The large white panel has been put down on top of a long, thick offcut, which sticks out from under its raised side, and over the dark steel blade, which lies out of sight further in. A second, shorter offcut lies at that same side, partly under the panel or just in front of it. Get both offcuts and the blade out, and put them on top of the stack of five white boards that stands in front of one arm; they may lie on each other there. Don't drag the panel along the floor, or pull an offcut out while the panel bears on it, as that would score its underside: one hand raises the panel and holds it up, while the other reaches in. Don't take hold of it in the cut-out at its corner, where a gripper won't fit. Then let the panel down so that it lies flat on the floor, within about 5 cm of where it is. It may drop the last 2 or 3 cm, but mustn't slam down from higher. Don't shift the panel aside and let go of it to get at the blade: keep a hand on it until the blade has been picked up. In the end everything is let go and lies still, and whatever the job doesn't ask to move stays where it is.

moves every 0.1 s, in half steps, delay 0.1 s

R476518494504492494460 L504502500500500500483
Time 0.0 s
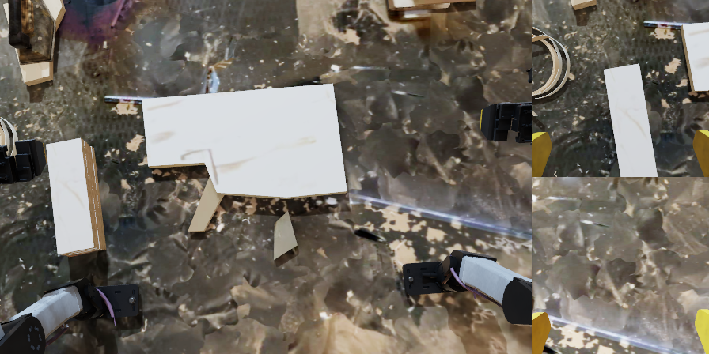C578 R610690320497588547600501504094 L387691304498590544600500504094

R453534488509484489460 L506504499500500500483
R435544481513480483469 L508506499500500500491
R437534487522480480490 L512508499
R444530495528482478495 L514506497502502500500
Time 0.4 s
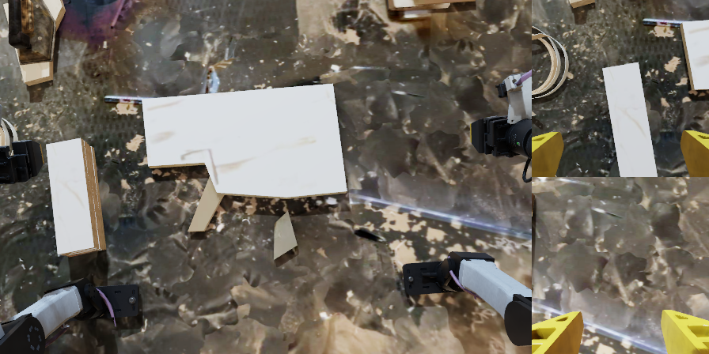C578 R598700315496587549598493520046 L389693305499590543600500503078

R448532502528480476500 L514504497
R448534504530480476500 L514502495
R447532506532478475500 L517498493506500501500
R447532506534478475500 L517498493506500501500
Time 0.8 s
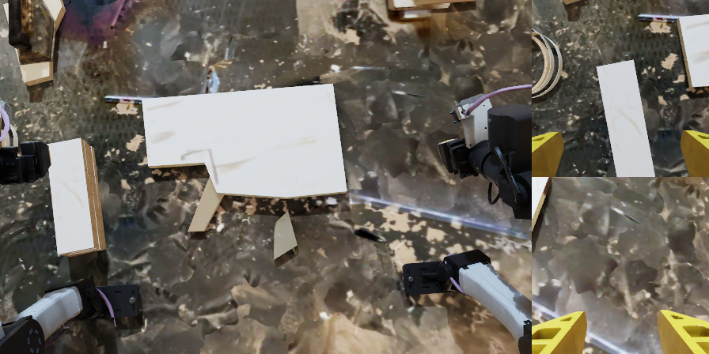C578 R588708312497583555592481534046 L391694304499591542600500501078

R447528506536476475500 L514500495506500499500
R445528505538476475500 L514500495
R446526503538474475500 L514502495
R446524503540472475500 L516500495
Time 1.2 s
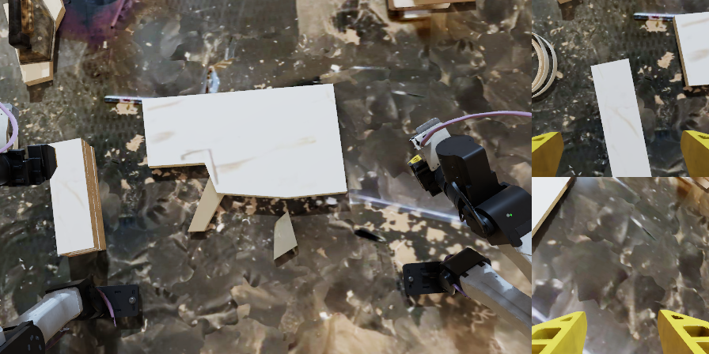C578 R578717309495576565580464548046 L393696304500591543600499500078

R446522501540472475500 L516500495506500501500
R446520497542472477500 L514500495
R444518493542472477500 L514500495
R445518491542472479500 L514500495506500501500
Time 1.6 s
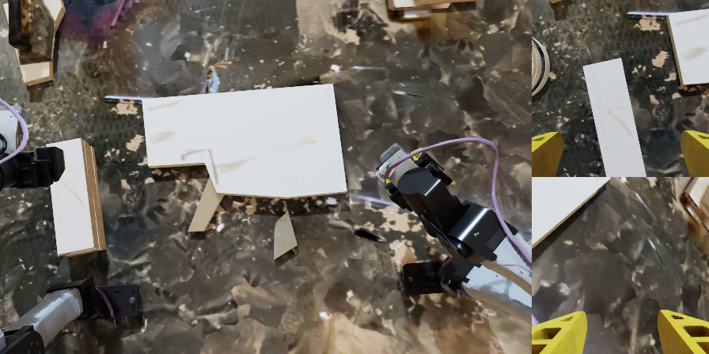C578 R566727304489566574559444558046 L396698304501590543600499499078

R445516489542472479500 L512500497
R443518487542472479500 L512502495
R441520483540474479500 L514502497504500498500
R439520481540474481500 L514500495
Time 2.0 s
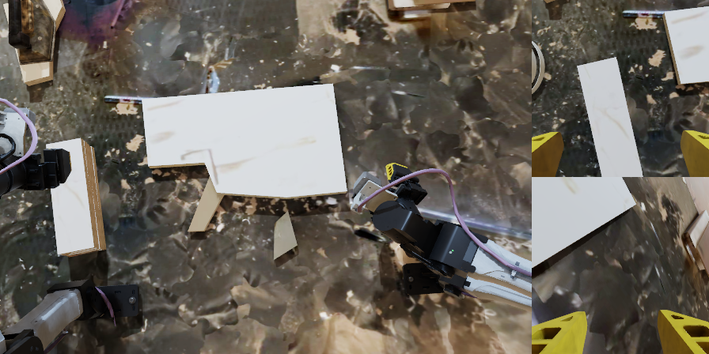C578 R558734300482557580541430559046 L398699303502590543600499498078

R439518481540474483500 L514500497
R439518481537476485500 L514502495506500499500
R435518481537476485500 L514502495506500499500
R434518478535476487500 L514500495506500501500
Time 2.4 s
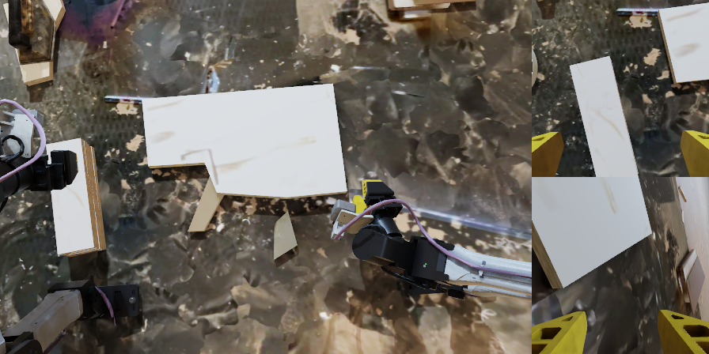C578 R549742294474549583519418554046 L400701303503590543600498496078

R435518483533480491500 L514500497506502501500
R439512487529484494500 L512500497
R449504492524488500500 L508500497
R458498496522490504500 L506496497
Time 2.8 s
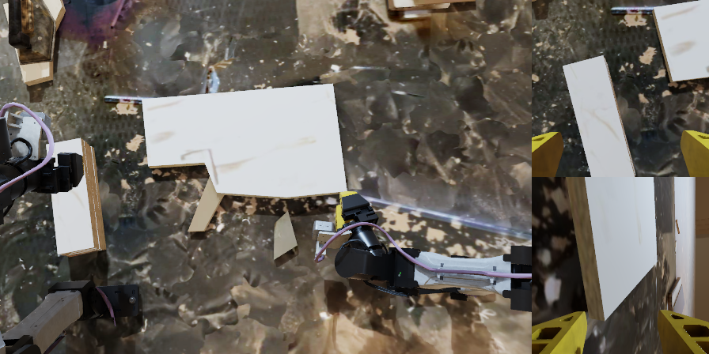C578 R539750290467542584502411545046 L403702303504590543600498494078

R466496499518494505500 L506496497506498499500
R472498500516496503500 L504496496
R474498500514496503500 L504496494
R478496500512498503500 L506494497
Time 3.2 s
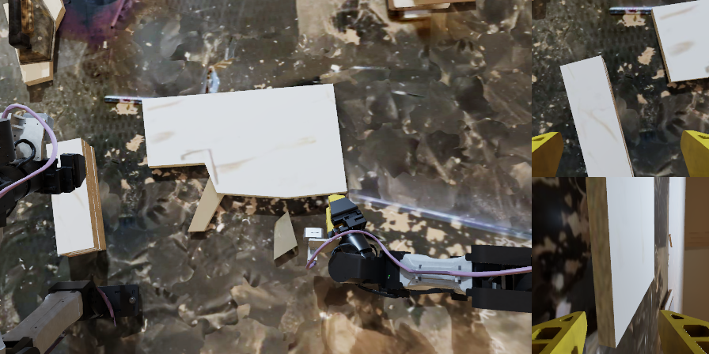C578 R535752289464538585499409541046 L403703303504590543600498495078

R482496500510498503500 L506494497
R484494499510498503500 L504494496
R484494501508500503500 L506498497504500500500
R484498501508500503500 L510500495
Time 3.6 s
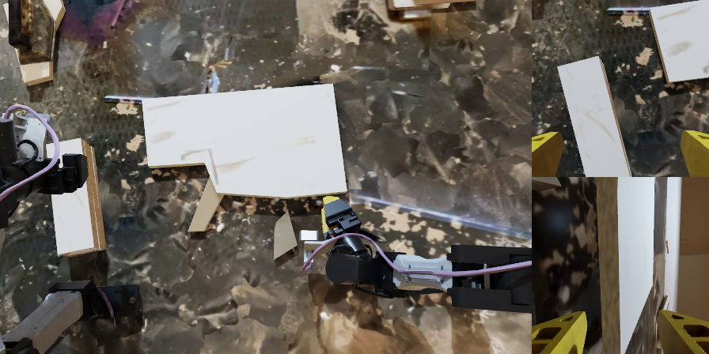C578 R533754289462537585497408538046 L404703303505590544600498494078

R488494503506502502500 L508498495
R488490501506502504500 L504496496
R490484501505502506500 L500492496
R490484501505502506500 L500494496
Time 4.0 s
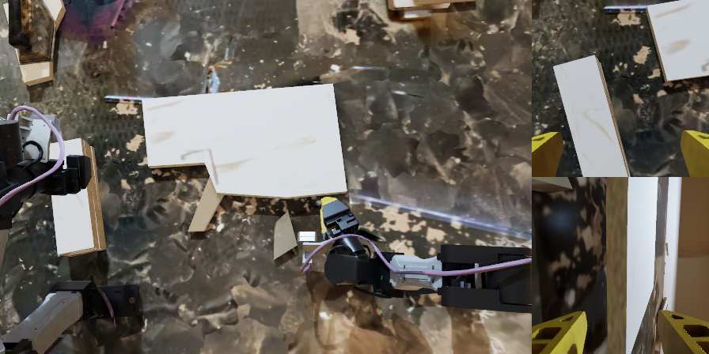C578 R532754289461536585496407538046 L405704303505590543600498494078

R492486503506502504500 L498494496
R494488503504504502500 L500494496
R496492502 L500494498
R496494502 L500496498
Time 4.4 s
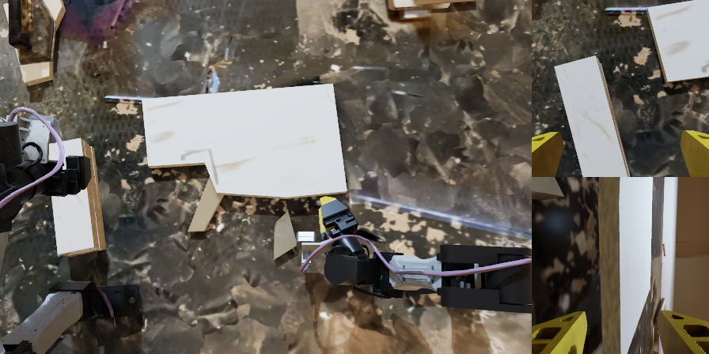C578 R531753289461534586498407536046 L405703302505589545600498494078

hold
R504504500
R504504500
R502504500
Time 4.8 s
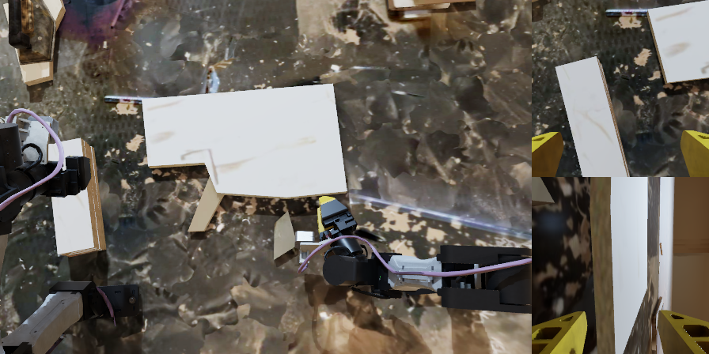C578 R531752289462533586498407535046 L405703302504589545600498495078

R502504500
hold
hold
hold
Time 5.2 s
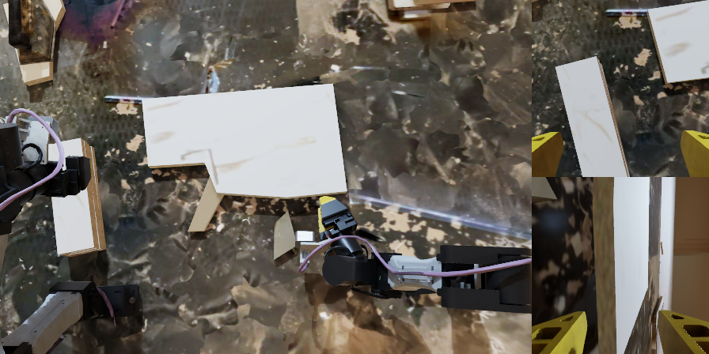C578 R531753289462534586498407536046 L405703302504589545600498495078

R496516524500508498500
R494532548498518496500
R493532560501522494500
R493518560500520498500
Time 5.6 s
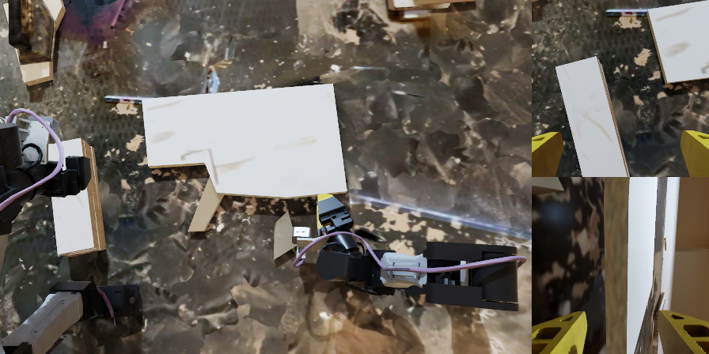C578 R531758295470536588495407536045 L405703302504589545600498495078

R494506546502514502500
R501508538500510498500
R504510528500506496500
R504510522499504494500
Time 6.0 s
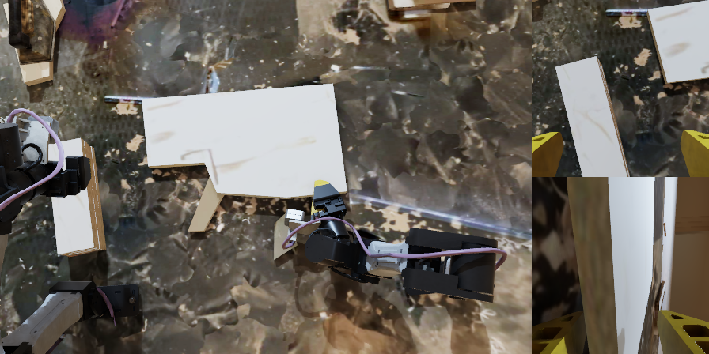C578 R529758301477534591501406535045 L405703302504589545600498495078

R503514512499502494488 L520516498500504498500
R504518504499500494488 L543530496500508498500
R504514500498498496460 L561542491502510496500
R502506498498498498466 L565542495504510494500
